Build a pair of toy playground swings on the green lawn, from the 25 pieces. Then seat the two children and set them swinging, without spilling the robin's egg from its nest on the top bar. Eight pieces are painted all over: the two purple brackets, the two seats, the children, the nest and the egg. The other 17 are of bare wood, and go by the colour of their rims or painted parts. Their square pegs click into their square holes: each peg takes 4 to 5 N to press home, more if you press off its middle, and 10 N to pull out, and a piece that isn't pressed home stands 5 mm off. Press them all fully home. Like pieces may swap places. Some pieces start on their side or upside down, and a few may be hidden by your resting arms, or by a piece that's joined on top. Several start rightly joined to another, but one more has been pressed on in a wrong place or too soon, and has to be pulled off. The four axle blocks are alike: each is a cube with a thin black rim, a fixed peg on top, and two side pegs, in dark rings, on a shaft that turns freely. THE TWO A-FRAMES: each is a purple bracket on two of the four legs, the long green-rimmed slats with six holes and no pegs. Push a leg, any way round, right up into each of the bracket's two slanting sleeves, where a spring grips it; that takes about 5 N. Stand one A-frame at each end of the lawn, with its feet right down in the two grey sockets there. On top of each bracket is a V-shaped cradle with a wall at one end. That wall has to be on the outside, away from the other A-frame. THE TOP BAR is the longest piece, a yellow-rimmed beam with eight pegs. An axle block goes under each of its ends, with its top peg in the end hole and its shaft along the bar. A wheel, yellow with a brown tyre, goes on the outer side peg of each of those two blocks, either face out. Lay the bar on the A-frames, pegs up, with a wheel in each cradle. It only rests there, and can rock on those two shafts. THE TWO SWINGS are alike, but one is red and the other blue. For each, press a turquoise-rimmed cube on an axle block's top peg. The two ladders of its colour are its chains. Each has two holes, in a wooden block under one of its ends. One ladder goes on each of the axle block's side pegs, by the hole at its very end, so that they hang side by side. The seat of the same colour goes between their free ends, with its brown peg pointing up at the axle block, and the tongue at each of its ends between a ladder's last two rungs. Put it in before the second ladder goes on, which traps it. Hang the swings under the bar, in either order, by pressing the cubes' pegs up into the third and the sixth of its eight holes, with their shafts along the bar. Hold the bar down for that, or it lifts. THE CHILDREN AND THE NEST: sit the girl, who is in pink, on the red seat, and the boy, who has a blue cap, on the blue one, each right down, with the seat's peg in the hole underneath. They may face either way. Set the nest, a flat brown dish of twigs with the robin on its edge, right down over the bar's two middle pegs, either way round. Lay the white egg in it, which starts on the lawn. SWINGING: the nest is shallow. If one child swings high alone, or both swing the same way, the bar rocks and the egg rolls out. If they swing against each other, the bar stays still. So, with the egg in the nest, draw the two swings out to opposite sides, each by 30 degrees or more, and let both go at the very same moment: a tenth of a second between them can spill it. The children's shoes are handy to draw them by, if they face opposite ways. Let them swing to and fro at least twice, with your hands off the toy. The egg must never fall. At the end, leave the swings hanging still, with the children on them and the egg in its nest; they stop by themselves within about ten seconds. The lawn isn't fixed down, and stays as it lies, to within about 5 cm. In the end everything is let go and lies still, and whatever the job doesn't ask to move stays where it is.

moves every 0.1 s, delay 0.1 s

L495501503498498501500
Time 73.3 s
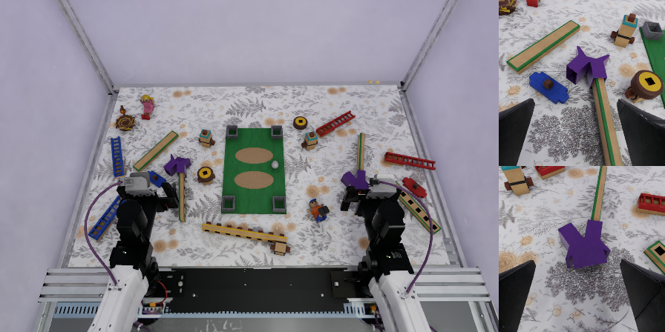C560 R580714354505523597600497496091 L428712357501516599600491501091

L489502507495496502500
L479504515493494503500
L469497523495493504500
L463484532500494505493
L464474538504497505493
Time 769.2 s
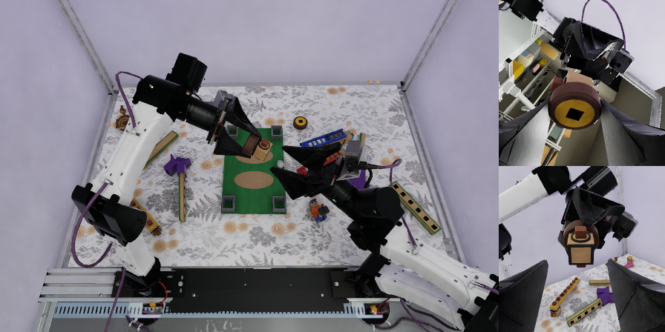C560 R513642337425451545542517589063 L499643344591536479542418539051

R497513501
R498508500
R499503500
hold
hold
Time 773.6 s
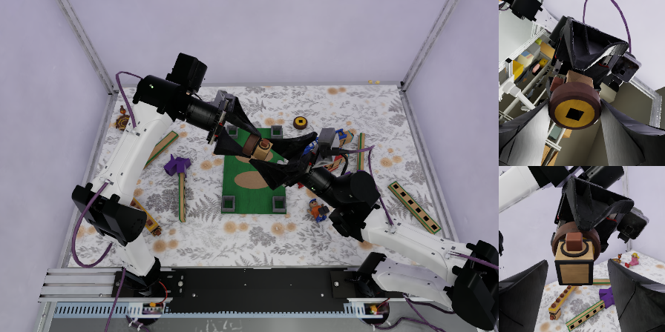C560 R502643343422455544540518590063 L499643344591536478542418540051

R501497501
R501497501
R501497501
R501497501
R501497500
R500498500
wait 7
R499500499500500500460
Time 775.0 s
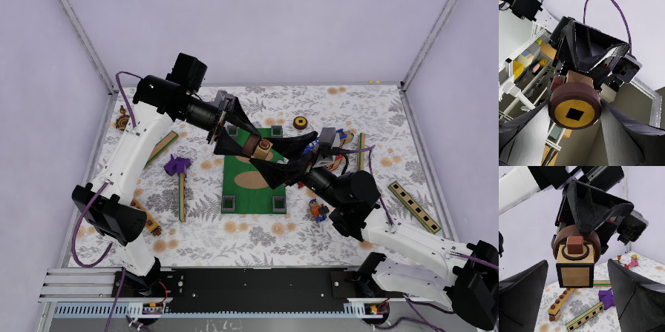C560 R502642343422455544540517590063 L499643344591536478542418540051

R499500498500500500460
R499500499500500500460
R500500499500500500469
R500500499500500500469
R499500499500500500469
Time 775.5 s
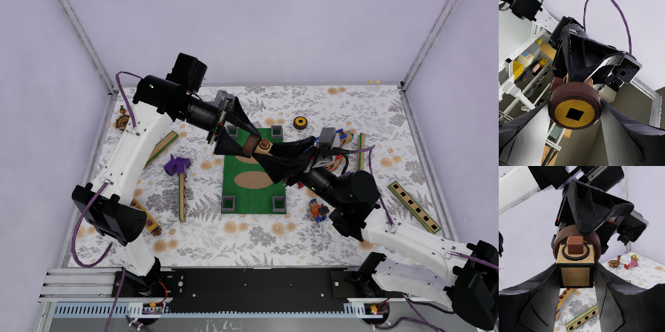C560 R502642343422455544540517590032 L499643344591536479542418539051

R501498498501500501490 L495499505500498500490
R502496497 L490498510501496500490
R502496497 L491498509501497500490
R504495497502501503490 L487498512501496500490
R506494498502501503490 L484498514501495500490
R507494498502501503490 L483498515502495500490
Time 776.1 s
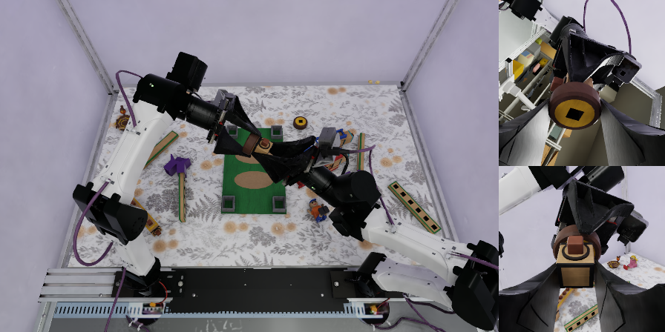C560 R502642343422454544541517590032 L499642345591536478542418539051

R507493497502501503490 L481498516502494500490
R507492495502500504490 L480497517503493500490
R507492494503500504490 L480498517503493500490
R506493494503500503490 L487501509502497501490
R505496494502499503490 L491502504
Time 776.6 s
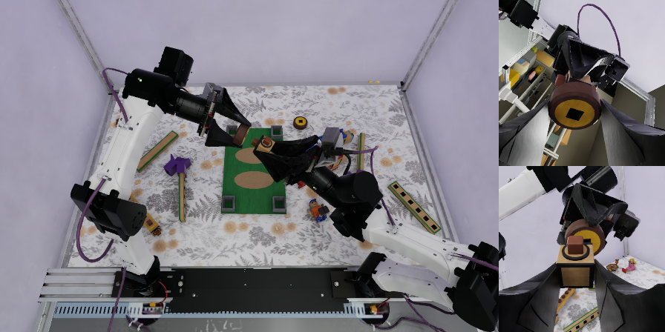C560 R503640343424452544541516590032 L494641350592535485538417540051

R505498495 L490502505500498502490
R504499496 L491503504
R503501496 L493503501
R503502497 L495503500
R503502497 L496502500
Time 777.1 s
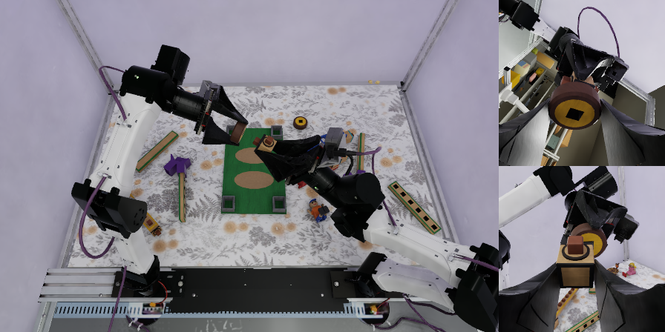C560 R504639342425450543541516590032 L493641351592535486538417540051

R502502497 L496502500
R502502497 L496502500
R502503497 L496503500
R502503497 L496503500
R502503497 L496503500
R502503497 L496503500
R502503497 L496503500
R502503498 L497503500
R502504499 L497502500
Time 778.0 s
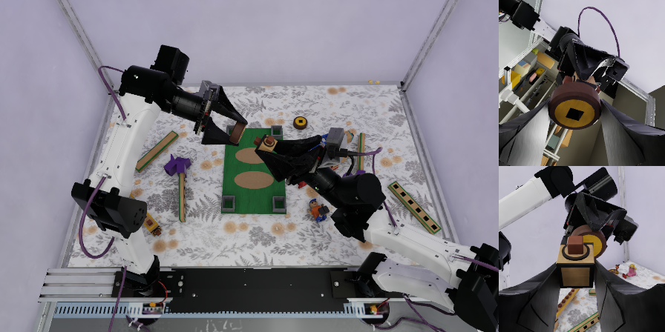C560 R504638342425449543541515590032 L492641351592536486538417540051

R501505500 L499502500
R500505501 L499502500
R500506501 L499502500
R500506501 L499502500
R500506501
R500506501
R500505501
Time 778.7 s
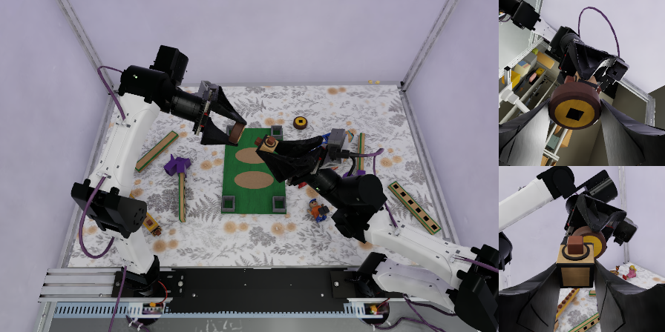C560 R504638342425449542541515590032 L492641351592536486538417540051

R500505501
R500503501
R499502501
R499502500
hold
R499493501496500501490 L499501500504498500490
R498485501493500503490 L499501501507497500490
R498471504487500506490 L495500502514493499490
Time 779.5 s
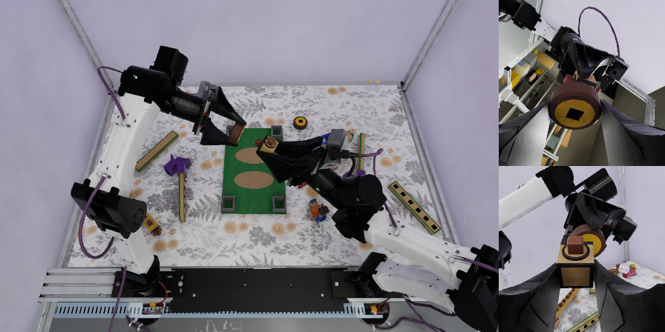C560 R505639342425450543541517590032 L492642351592537486539417540051

R499457509481502509490 L491494503521490498490
R499454513477503511490 L487492505526488497490
R499461515473503511490 L486489509529487497490
R499476519471504510490 L487491512530487497490
R497486522469504509490 L488493515529487497490
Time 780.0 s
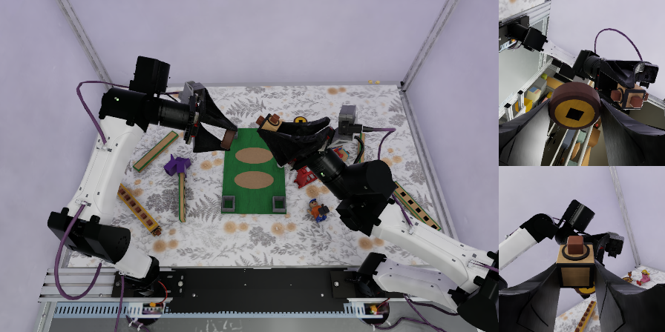C560 R506620344434449554538539584032 L486642349593536507534409523051

R495496523469504509490 L489493515529487497490
R494502523469503509490 L490491515529487496490
R495510521470503510490 L491488513530487496490
R496513519470503510490 L492487512530486496490
R497520517471503511490 L494485511531486496490
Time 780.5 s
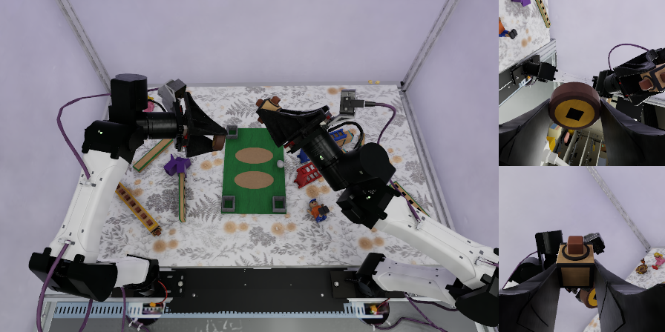C560 R505620351442462572534569564032 L481643349591529529531405499051

R497523516472503511490 L495484510531486496490
R498524513476503510490 L497483510531486496490
R497525511480503509490 L498482510531486495490
R496518507486502506490 L500481509530486495490
R495515504491501503490 L502480507531486495490
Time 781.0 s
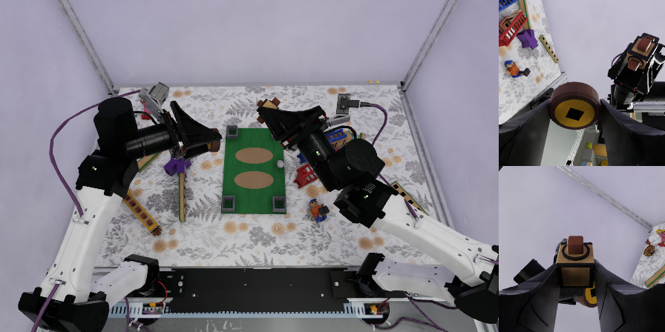C560 R506625355448474581526586544032 L478643348585515550532409474051

R494513503494500500490 L503478506531486494490
R494512502495500498490 L504478506532485494490
R494512501496500497490 L504477506533485494490
R494511501496500497490 L505475506533484494490
R494510501497500497490 L506474506534483494490
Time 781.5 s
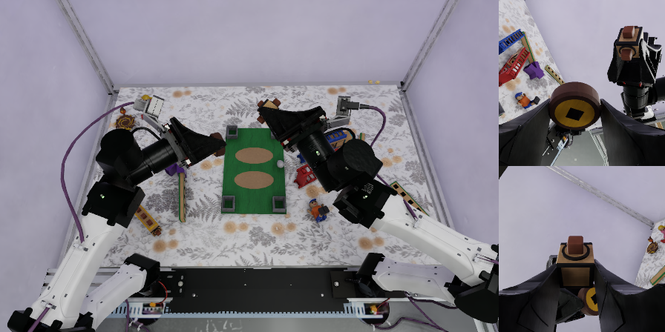C560 R506626355449475583524588541032 L481643346580497560534419452051

R494509501497500498490 L506473505534482493490
R494509501498500498490 L506472504534481493490
R494509501498500498490 L505471504533481492490
R494509500498500498490 L505469503533480491490
R494508500498500498490 L504468502533480490490
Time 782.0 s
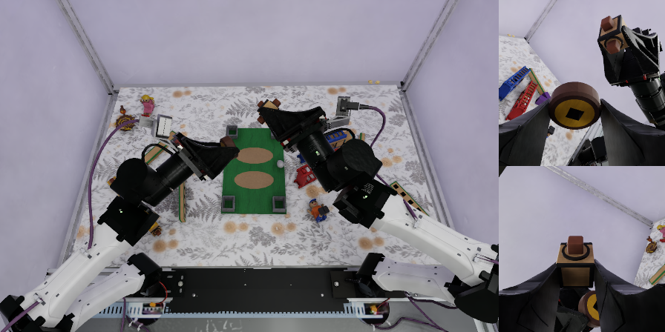C560 R506627355449476583524588541032 L488643344572476565540438433051

R494508500498499498490 L504467500533481489490
R494508500498499498490 L504468500531481489490
R494508501498499498490 L504471501529482489490
R495508501498500498490 L502471499528483488490
R495508501498500498490 L499469499528484488490
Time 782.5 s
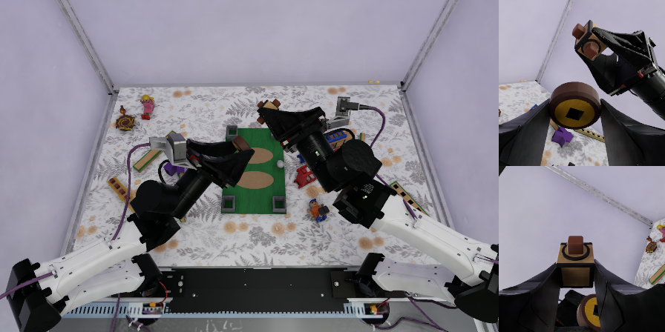C560 R506627355449476583524588541032 L495641344562454564550461423051

R495508501498500498490 L496469497527485488490
R495508501498500498490 L492472496521489489490
R495508501498500498490 L489470495515493488490
R495508501498500498490 L490473496510496489490
R495508501498500498490 L494479499506497491490
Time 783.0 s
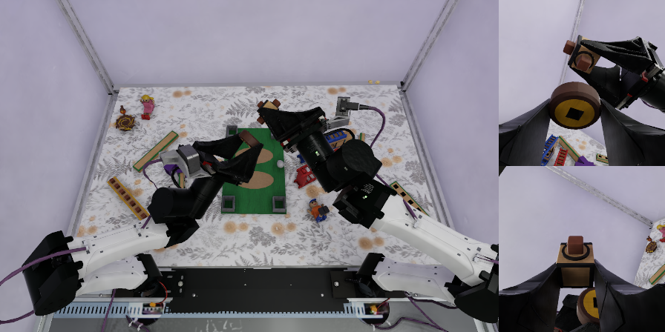C560 R506627355449476583524588541032 L497637345553439559558475422051

R494508501498500498490 L499482502504498493490
R495507501498500498490 L499482502503499494490
R496506500 L498480500503500493490
R498505500 L495478498503500492490
R498504500 L495480498503500493490
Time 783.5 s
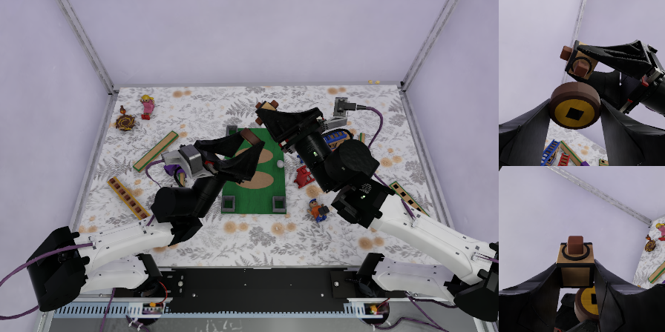C560 R505628355449477583525588540032 L498637346552439559559476423051

R498504500 L495481498503500493490
R498504500 L495480498503500493490
R498504500 L495481498503500493490
R498504500 L495481498503500493490
R498504500 L495481498503500493490
R498503500 L495481498503500493490
R499502500 L496481498503500493490
R499501500 L496483498502500494490
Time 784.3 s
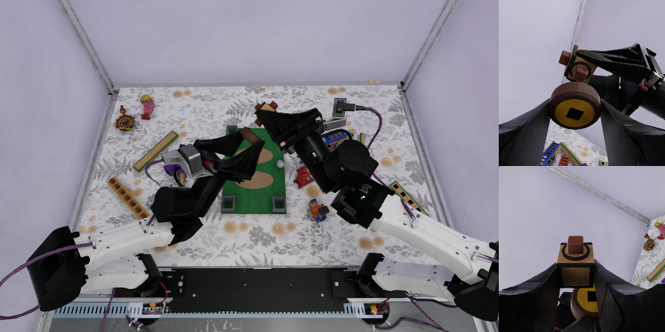C560 R504629355449478583526588539032 L498635346551437558558475423051

L496488498501500495490
L497494499500500497490
L497495499
L498495499
L498495499
L498495499
L498495499
L498495499
L498495499
L498496499
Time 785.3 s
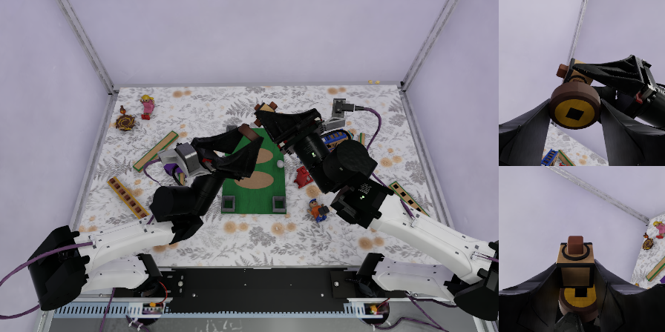C560 R504629355449478583526588539032 L497633346549435558558475423051

L499497499
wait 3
L501498500
L502498500
L504498502501501501490
L506499503
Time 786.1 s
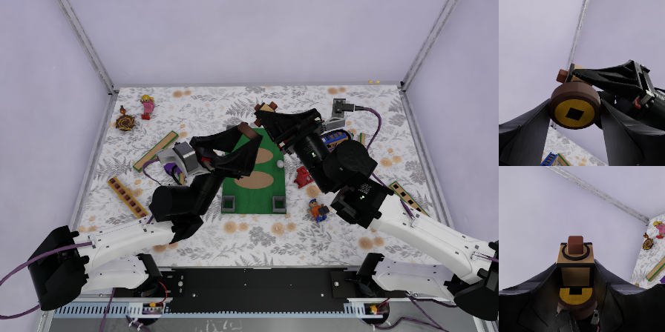C560 R504629355449478583526588539032 L497632346548434558558474423051

L507501504501502502490
L507502504501502503490
L505502502501502503490
L505502500501503502490
L506503499500503502490
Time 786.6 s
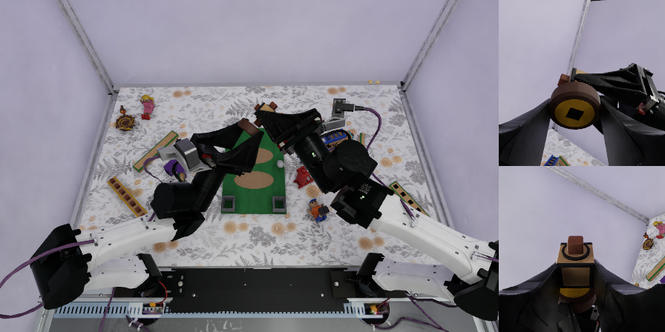C560 R504629355449478583526588539032 L498631347548434557558475423051

L505504499500503502490
L505504500500503502490
L505504500500503503490
L505504500500502503490
L506504499500502503490
L506504499500502502490
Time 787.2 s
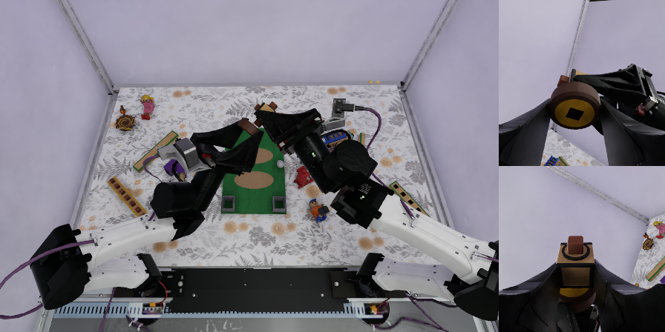C560 R504629355449478583526588539032 L498630348548433557558475422051

L506504499500502503490
L506505499500502503490
L506505499500502503490
L506505499500502503490
L506505499500502503490
L506505499500502503490
L505505499500502502490
L505505500
L504504501
L503503500
L502502500
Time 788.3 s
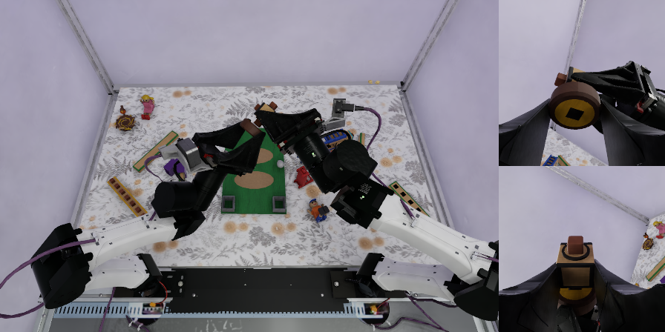C560 R504629355449478583526588539031 L499631347550434556557477421051

L501502500
L501502500
L501502500
L501502500
L501502500
L501502500
L501502500
hold
L501502500
L501502500
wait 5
L501501499
L502502498499501501490
L502502498
hold
hold
L500499498
L499498498
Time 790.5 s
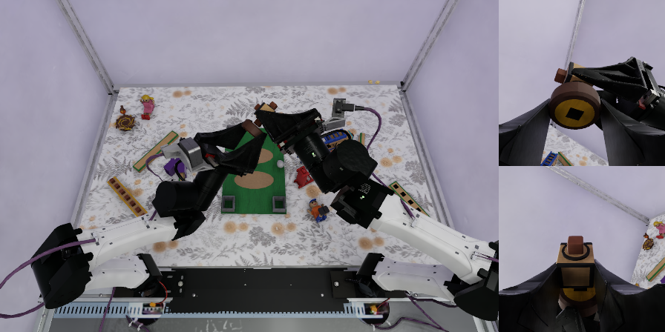C560 R504629355449478583526588539031 L499632348551435557557476421051

L499498498
L499498499
L498498499
L498497499
L498498498
L498498498
L498497499
L498498499
L498497498
L498497498
L498497498
L498497498
L498497498
L498497498
L498497499
L498498499
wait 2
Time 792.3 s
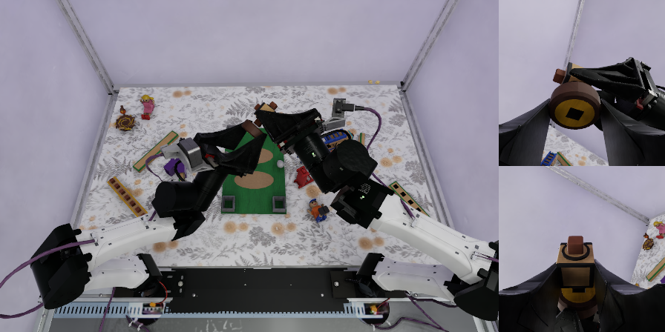C560 R504629355449478583526588539031 L499632347551435556557476421051

hold
R498502499500498499490
R497503498500497498490
R497503498499497498490
R497503499
R496504498499497498490
R495506497499497498490 L500500501
R494508497499497498490
R493509497499496497490
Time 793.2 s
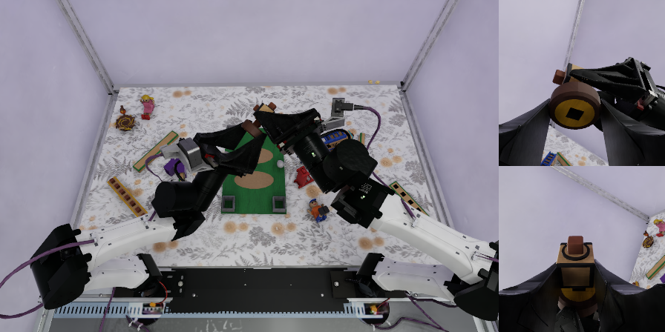C560 R504629355448479583526588539031 L499632347551435556557476421051

R493510497499496497490
R492511496498496497490 L501500501
R492511496498496497490
R492511496498496497490
R494509498499497498490
R496507499499498498490
R498505500499499499490
R500503501
R501502502500500500490
R501502501
R500503501
R500503501
R500503501
R500503501
R500503501
R500503501
R500503501
R500503501
R499503500
R499503499
R499503500
R499503500
R499504500
R499503500
